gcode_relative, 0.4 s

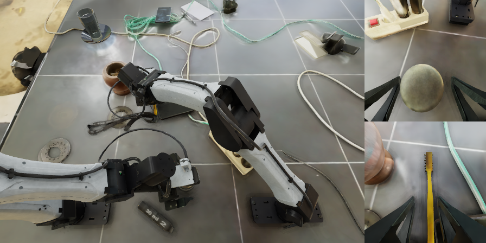R 414 117 20, 55 9 -83, 17 -99 0, 45. L 80 -15 34, 11 -68 -72, -98 -18 1, 98. Camera -29 -1 619, 48 -1 -88, -1 -100 1

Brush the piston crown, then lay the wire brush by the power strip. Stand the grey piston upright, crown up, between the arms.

T1 G91 G1 X-1.0 Y0.3 Z-0.1 A0.0 B0.0 C0.0 S44.6
T2 G91 G1 X0.1 Y0.2 Z0.4
